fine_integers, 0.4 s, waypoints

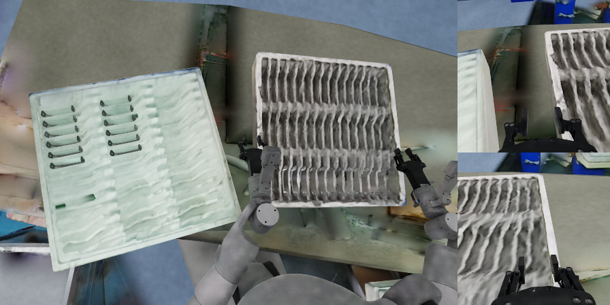R 209 -638 143, 86 -30 -41, -33 -94 0, 35. L 427 -146 143, 85 -31 -42, -35 -94 -1, 37. Camera 350 85 914, 8 -19 -98, -35 -93 15
20909,-63825,14334,24623,-4178,15860,3526,42679,-14609,14265,24588,-4472,15825,3747

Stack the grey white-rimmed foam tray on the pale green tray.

19500,-66448,13187,24597,-4178,15893,3434,38280,-17687,12831,24595,-4459,15696,3700
